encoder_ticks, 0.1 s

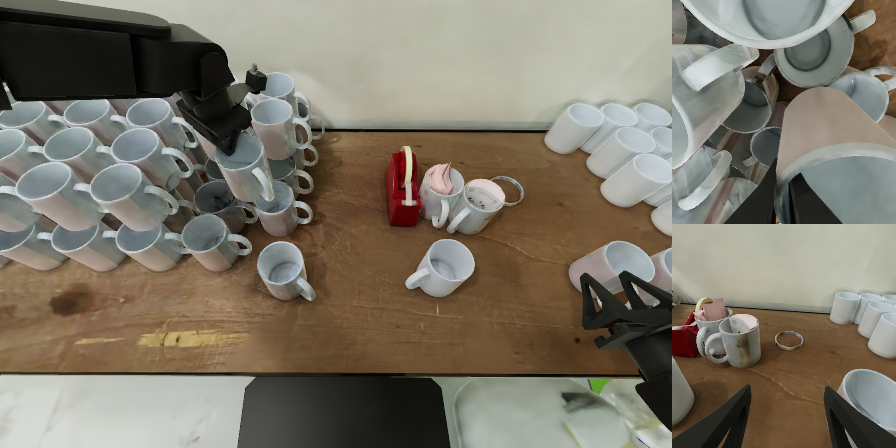R joints 32 70 34 -115 -66 -35 -42, 370 -387 159, 98 3 -20, 4 -100 4, 57. L joints 86 -37 -112 84 90 10 -67, 605 220 194, 3 6 -100, -62 -78 -6, 7. Torso joints 60. Base. Camera 217 26 593, 50 0 -87, 0 -100 0
2410,2846,2431,735,1299,1645,1575,57,3025,1630,772,3006,3069,2166,1291,7,60,0,0,2048

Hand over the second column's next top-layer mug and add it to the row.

2373,2826,2462,700,1352,1619,1630,58,3027,1655,775,3028,3069,2191,1288,0,60,0,0,2048
